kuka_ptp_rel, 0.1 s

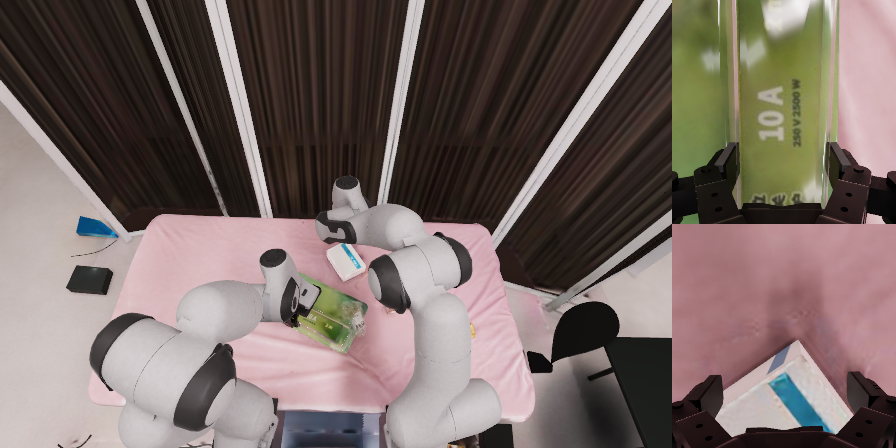R joints 17 33 5 -105 -4 138 -21, 603 -14 71, 0 0 -100, -1 -100 0, 85. L joints -16 -16 -7 -168 -24 150 67, 294 111 105, -7 -16 -98, -91 41 0, 58. Camera -131 -12 1232, 57 2 -82, 5 -100 1

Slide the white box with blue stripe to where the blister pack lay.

R: PTP_REL {A1 0.05, A2 1.07, A3 -0.01, A4 -0.11, A5 -0.19, A6 1.15, A7 0.21}
L: PTP_REL {A1 1.37, A2 -0.03, A3 1.30, A4 0.01, A5 0.86, A6 -0.21, A7 1.22}
L: GRIP(17.7)
